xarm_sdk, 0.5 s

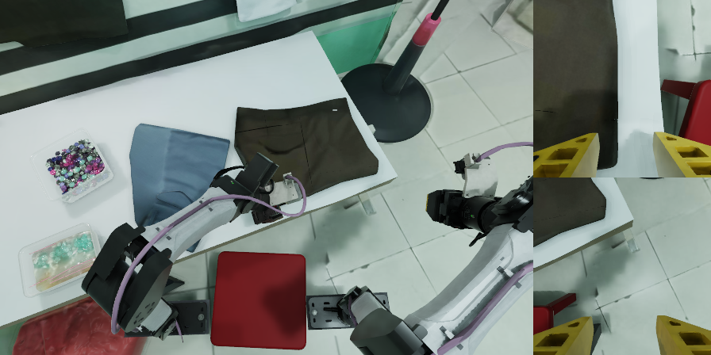R 209 -398 244, 46 -1 -89, -8 -100 -3, 41. L 272 -56 45, 9 -44 -89, -97 -26 3, 35. Camera 55 -36 832, 36 0 -93, -4 -100 -1
right.set_servo_cartesian([209.0, -397.5, 243.9, -178.4, -27.0, -5.4])
right.set_gripper_position(368)
left.set_servo_cartesian([271.9, -55.9, 45.2, 178.2, -26.8, -74.4])
left.set_gripper_position(317)

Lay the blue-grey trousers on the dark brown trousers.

right.set_servo_cartesian([282.7, -268.7, 209.1, -177.1, -33.4, 11.9])
right.set_gripper_position(358)
left.set_servo_cartesian([261.8, 32.7, 126.0, 179.6, -28.6, -56.0])
left.set_gripper_position(353)
